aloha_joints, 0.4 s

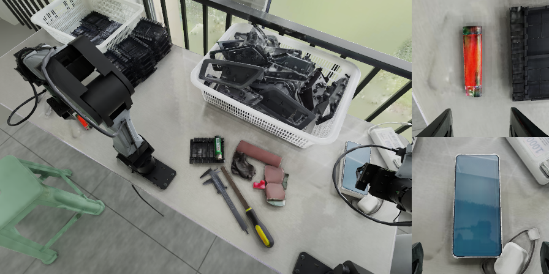R joints 4 56 41 -38 -5 -6, 271 -277 137, 60 13 -79, 21 -98 0, 95. L joints 87 82 56 -54 0 10, 14 581 82, 1 17 -99, 97 -22 -3, 46. Camera -114 2 695, 39 26 -88, 54 -84 -1
[1.518, 1.439, 0.981, -0.943, 0.002, 0.174, 0.47, 0.067, 0.980, 0.722, -0.656, -0.090, -0.110, 0.97]

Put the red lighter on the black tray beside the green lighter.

[1.562, 1.523, 0.991, -0.855, 0.030, 0.193, 0.47, 0.066, 0.979, 0.720, -0.660, -0.102, -0.115, 0.97]
